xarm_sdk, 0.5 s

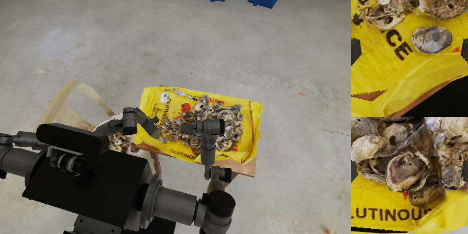R 388 -265 140, 37 0 -93, -1 -100 0, 79. L 375 -46 115, 28 -20 -94, -58 -82 0, 73. Camera -84 -272 1069, 51 13 -85, 25 -97 0
right.set_servo_cartesian([388.5, -264.9, 140.4, -179.8, -21.4, -0.5])
right.set_gripper_position(730)
left.set_servo_cartesian([375.4, -46.5, 115.2, 179.9, -20.2, -35.2])
left.set_gripper_position(674)

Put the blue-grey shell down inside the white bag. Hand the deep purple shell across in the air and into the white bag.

right.set_servo_cartesian([388.6, -264.5, 140.6, -179.9, -21.5, -0.6])
right.set_gripper_position(724)
left.set_servo_cartesian([366.1, -79.6, 109.0, 180.0, -20.2, -38.0])
left.set_gripper_position(670)
